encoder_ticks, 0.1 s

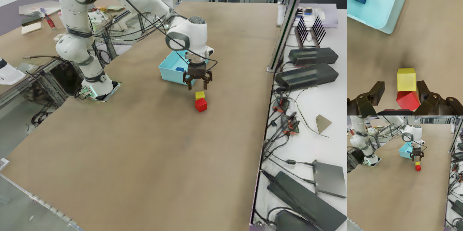R joints 12 28 -2 -108 1 136 -100, 625 117 83, 0 0 -100, 93 36 0, 64. Camera 886 -596 734, -35 56 -75, 90 41 -11
2184,2367,2030,823,2055,3592,909,64

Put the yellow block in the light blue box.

2180,2390,2032,843,2057,3598,891,64
